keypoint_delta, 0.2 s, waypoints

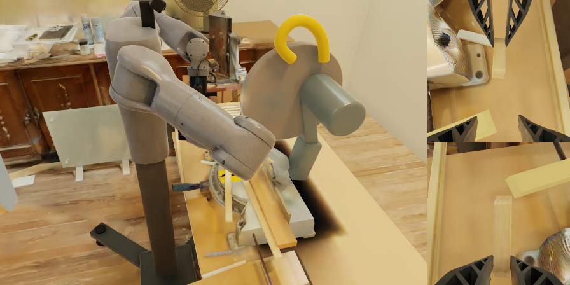R -56 705 968, -2 72 69, 100 1 3, 10. L -59 652 1053, 3 92 -38, -100 0 -6, 26. Camera 793, 0 59 81, 100 0 0

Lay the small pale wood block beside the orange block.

R500500500510500500490500500 L504503487491500502500500498
